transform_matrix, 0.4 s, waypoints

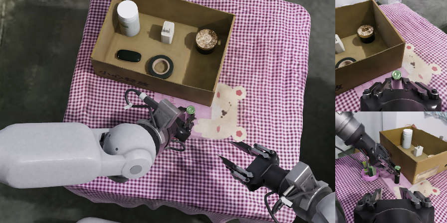R 392 -115 117, 41 71 -57, 86 -50 0, 38. L 478 -19 54, 56 -31 -77, -50 -87 -1, 21. Camera 125 -39 1172, 30 6 -95, 20 -98 0
right matrix: 0.286 0.864 0.413 0.392 0.497 -0.503 0.708 -0.115 0.820 0.003 -0.573 0.117; gripper: 0.038
left matrix: 0.663 -0.497 0.560 0.478 -0.386 -0.868 -0.313 -0.019 0.641 -0.008 -0.767 0.054; gripper: 0.021

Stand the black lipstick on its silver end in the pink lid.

right matrix: 0.322 0.854 0.408 0.387 0.422 -0.516 0.746 -0.111 0.847 -0.068 -0.527 0.121; gripper: 0.039
left matrix: 0.742 -0.447 0.500 0.457 -0.155 -0.840 -0.521 -0.011 0.652 0.309 -0.692 0.100; gripper: 0.010
